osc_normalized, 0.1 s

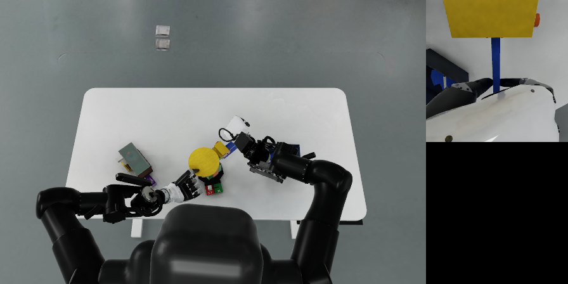R 501 -130 130, 13 -16 -98, 78 62 0, 7, tips -20 121 198, -21 157 219, -32 110 174, -53 115 167, -72 125 156. L 360 25 168, 79 -61 1, -1 -2 -100, 6, tips 30 120 189, 33 164 198, 39 126 149, 60 131 142, 82 135 135. Camera 15 -40 1221, 40 1 -92, -2 -100 -2

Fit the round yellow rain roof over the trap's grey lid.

[0.000, 0.000, 0.000, 0.000, 0.000, 0.000, 1.00, 0.000, 0.000, 0.000, 0.000, 0.000, 0.000, 0.000, 0.000, 0.000, 0.000, 0.000, 0.000, 0.000, 0.000, 0.000, 0.003, -0.006, -0.003, 0.000, 0.000, 0.000, 1.00, 0.000, 0.000, 0.000, 0.000, 0.000, 0.000, 0.000, 0.000, 0.000, 0.000, 0.000, 0.000, 0.000, 0.000, 0.000]
